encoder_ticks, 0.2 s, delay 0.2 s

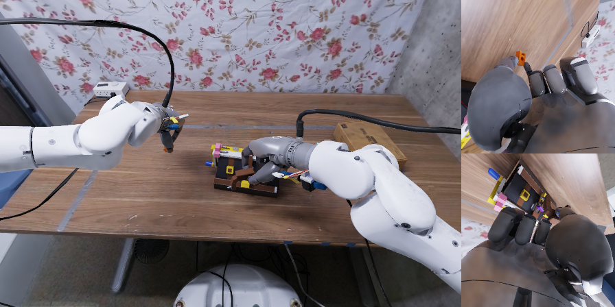R joints -58 -46 -31 -145 -48 -32 46, 400 -14 151, -1 33 -94, -100 -9 -2, 9, tips -35 -152 231, -37 -172 233, -13 -138 139, 5 -143 129, 24 -149 124. L joints -12 66 100 -127 47 45 -39, 546 216 114, 5 33 -94, 100 4 6, 15, tips -52 155 222, -52 178 223, -25 148 130, -6 153 123, 13 163 111. Camera 39 18 617, 69 2 -73, 1 -100 -1
1384,1529,1697,394,1501,1687,2573,9,-35,-152,231,-37,-172,233,-13,-138,139,5,-143,129,24,-149,124,1913,2802,3181,599,2579,2559,1608,15,-52,155,222,-52,178,223,-25,148,130,-6,153,123,13,163,111

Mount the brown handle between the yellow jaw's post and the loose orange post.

1512,1649,1565,419,1329,1557,2686,0,-35,-152,231,-37,-172,233,-13,-139,139,5,-144,129,24,-149,124,1925,2857,3122,557,2449,2522,1715,0,-52,155,222,-52,178,223,-25,148,130,-6,153,123,13,163,111
